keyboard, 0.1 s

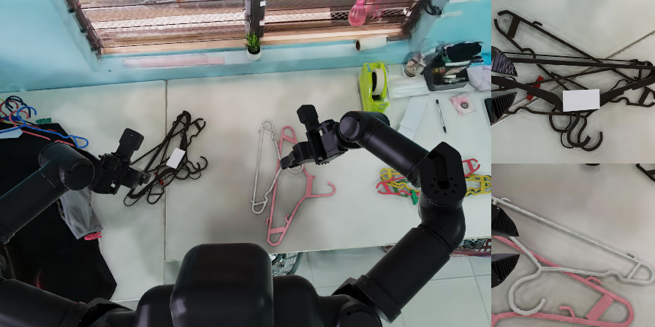R 122 1066 450, -44 90 5, 86 40 30, 19. L -331 1045 406, 13 93 33, 90 3 -44, 18. Camera 1162, -1 92 39, 100 1 0

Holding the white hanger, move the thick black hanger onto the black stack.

esc
